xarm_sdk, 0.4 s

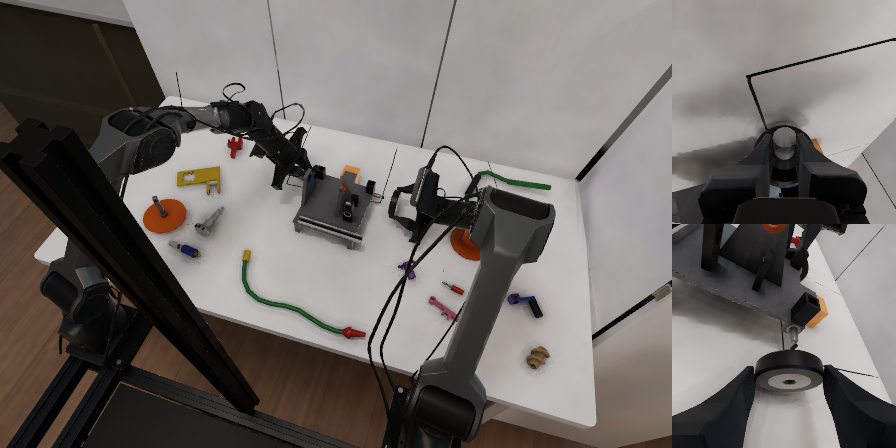R 450 -166 39, 30 84 -44, 86 -5 50, 62. L 477 72 38, 21 -47 -86, 96 -7 27, 20. Camera -159 -195 799, 55 16 -82, 29 -96 0
right.set_servo_cartesian([450.3, -165.8, 39.2, 131.6, -48.0, 126.8])
right.set_gripper_position(525)
left.set_servo_cartesian([477.3, 72.3, 38.5, 162.2, 26.1, 77.5])
left.set_gripper_position(167)

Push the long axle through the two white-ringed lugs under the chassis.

right.set_servo_cartesian([455.4, -153.7, 37.3, 130.4, -48.7, 127.1])
right.set_gripper_position(182)
left.set_servo_cartesian([477.3, 72.3, 38.6, 162.2, 26.1, 77.4])
left.set_gripper_position(0)
